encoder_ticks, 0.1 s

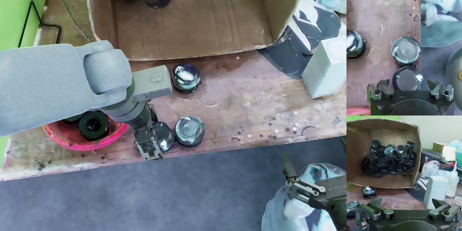R joints -98 81 34 127 9 -14 -5, 421 -219 151, 95 12 -28, 13 -99 0, 103. L joints -40 -73 112 -77 -75 19 29, 512 43 17, 1 -28 -96, -100 -6 1, 82. Camera 117 51 967, 42 -4 -90, -9 -100 0
938,2965,2441,3494,2148,1890,1993,103,1594,1217,3327,1171,1197,2266,2382,82

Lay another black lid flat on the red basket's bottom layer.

938,2965,2441,3494,2148,1890,1993,103,1593,1217,3325,1171,1198,2267,2379,46
